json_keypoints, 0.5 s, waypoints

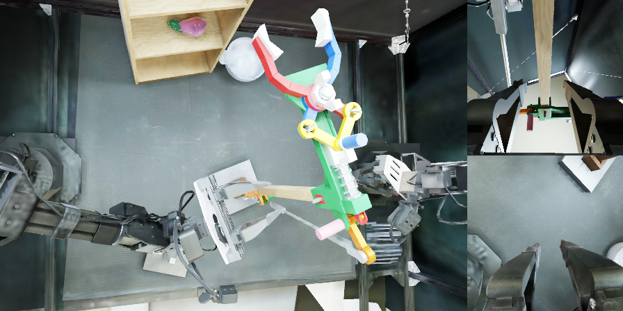R -14 -268 219, -4 39 -92, 47 82 33, 21. L -45 8 357, 32 -80 50, 93 36 -1, 42. Camera -4 200 850, 6 -26 -96, -1 -97 26
{"right": {"points": [-9.9, -314.7, 329.4, -24.1, -285.0, 212.2, -4.8, -250.9, 225.8]}, "left": {"points": [-82.6, 104.1, 296.5, -15.4, 18.9, 356.5, -73.6, -3.6, 357.1]}}

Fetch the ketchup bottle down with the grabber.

{"right": {"points": [-10.1, -314.7, 329.3, -24.2, -284.9, 212.1, -4.9, -250.9, 225.7]}, "left": {"points": [-84.9, 104.9, 297.7, -16.6, 20.5, 357.9, -76.0, -2.5, 359.3]}}
